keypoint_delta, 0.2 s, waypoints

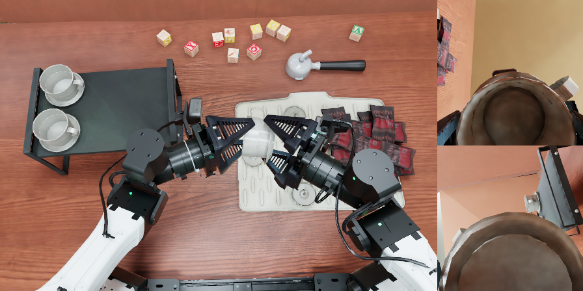R 68 606 238, -83 8 56, -3 98 -18, 100. L 29 607 248, 93 4 37, 2 -100 7, 76. Camera 895, -3 94 35, 100 3 0

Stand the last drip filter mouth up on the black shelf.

R501500500501496501501505498 L500500500499541497500459502
